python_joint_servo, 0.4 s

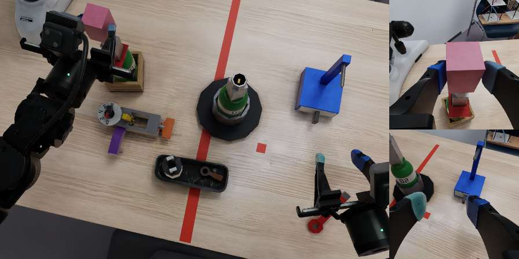R joints -42 68 -7 116 47 -10 18, 245 -188 211, 83 30 -47, 33 -94 0, 47. L joints -9 -46 22 105 -41 16 16, 371 209 252, 92 -8 -38, -9 -100 0, 33. Camera 128 11 821, 19 4 -98, 19 -98 0
right.servo_j([-0.731, 1.195, -0.125, 2.027, 0.813, -0.179, 0.315])
right.gripper.move(0.047)
left.servo_j([-0.164, -0.797, 0.375, 1.832, -0.709, 0.287, 0.281])
left.gripper.move(0.033)

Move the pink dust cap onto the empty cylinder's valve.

left.servo_j([-0.169, -0.773, 0.400, 1.804, -0.683, 0.288, 0.271])
left.gripper.move(0.022)
